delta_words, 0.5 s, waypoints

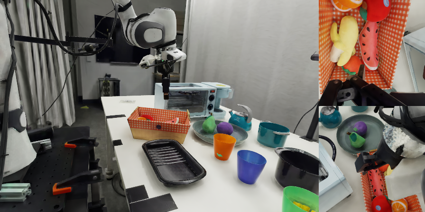R 40 160 752, 9 97 24, 3 -24 97, 88. Camera 347, 1 27 96, 100 -5 0

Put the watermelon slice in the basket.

R left 6 up 10 near 7 tipnear 1 cw 1 close 1
